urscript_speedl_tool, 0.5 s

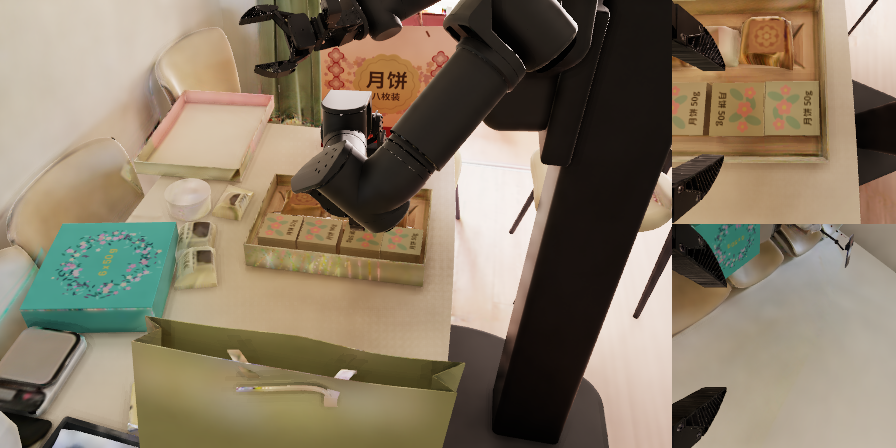R -203 560 1297, -91 -1 -41, -31 -65 70, 105. L 53 838 1066, 8 99 12, -19 13 -97, 92. Camera 966, 0 63 78, 100 0 0

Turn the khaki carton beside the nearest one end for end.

speedl(in_tool([0.000, 0.000, 0.000, 0.00, 0.00, 0.00]), a=5) # right
rq_move(0) # right
speedl(in_tool([-0.019, -0.028, 0.057, -0.25, -0.12, -0.05]), a=5) # left
rq_move(16) # left
